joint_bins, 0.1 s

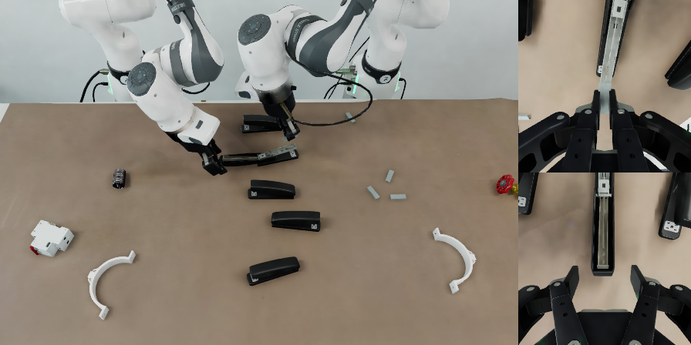R joints 10 2 20 -141 40 145 -106, 398 -105 41, -10 40 -91, 97 24 0, 66. L joints -22 4 -29 -124 13 114 13, 353 76 95, -5 27 -96, -93 -37 -6, 11. Camera 1038 -34 891, -58 3 -81, 3 100 2

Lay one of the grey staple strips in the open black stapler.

128 128 128 128 128 128 128 193 128 130 128 127 130 132 128 1
